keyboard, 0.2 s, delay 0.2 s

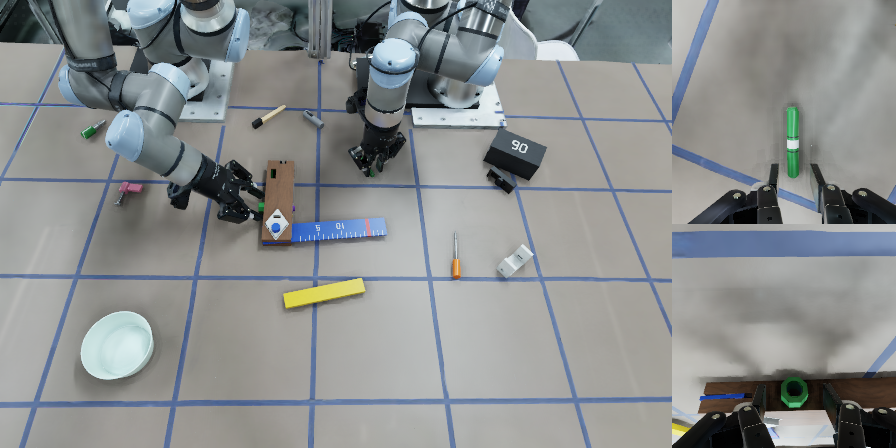R -135 779 500, 67 74 1, -2 0 100, 55. L 124 777 611, 0 100 -1, 90 0 43, 31. Camera 803, 4 86 51, 100 -5 0

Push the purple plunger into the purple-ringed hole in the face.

L> f2
